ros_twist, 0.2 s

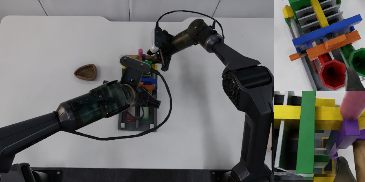R 449 -57 115, 3 67 -75, 100 -5 -1, 34. L 251 -4 244, 43 -24 -87, -40 -91 5, 21. Camera -1 1 858, 38 0 -92, -1 -100 0

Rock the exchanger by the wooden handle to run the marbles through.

right_twist: {linear: {x: 0.004, y: 0.018, z: -0.020}, angular: {x: 0.00, y: 0.00, z: 0.00}}
right_gripper: {position: 0.034}
left_twist: {linear: {x: -0.053, y: 0.120, z: -0.017}, angular: {x: -0.22, y: 0.25, z: 0.07}}
left_gripper: {position: 0.021}
